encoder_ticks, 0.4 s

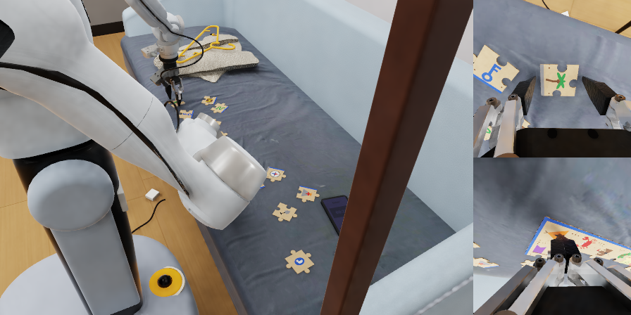R joints -21 75 -68 78 -91 17 -48, 397 84 11, 42 22 -88, -47 89 0, 0. L joints -1 -40 107 -36 57 -36 -16, 373 616 13, 0 0 -100, -25 97 0, 66. Camera 81 -682 823, 30 70 -64, 92 -40 -1
1810,2898,1276,2937,1011,2246,1501,0,2035,1587,3271,1638,2696,1634,1863,66

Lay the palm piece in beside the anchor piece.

1810,2898,1276,2937,1011,2246,1501,0,2036,1587,3271,1639,2696,1632,1863,64
